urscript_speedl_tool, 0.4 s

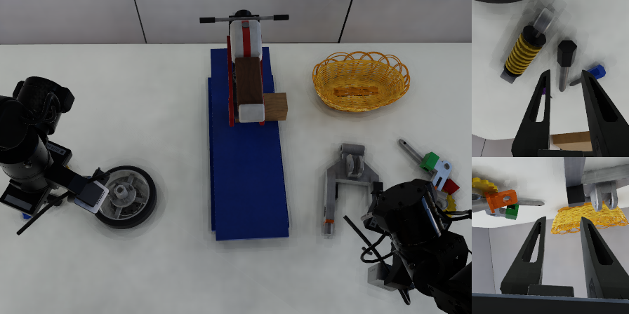R 243 618 236, 8 69 72, -96 -15 25, 31. L -302 634 257, -20 98 8, -36 1 -93, 29. Camera 684, 0 89 45, 100 0 0

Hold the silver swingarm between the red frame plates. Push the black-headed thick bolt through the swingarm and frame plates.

speedl(in_tool([0.000, -0.002, -0.003, 0.00, 0.00, 0.02]), a=5) # right
rq_move(174) # right
speedl(in_tool([-0.002, 0.003, 0.002, -0.01, 0.00, -0.02]), a=5) # left
rq_move(179) # left
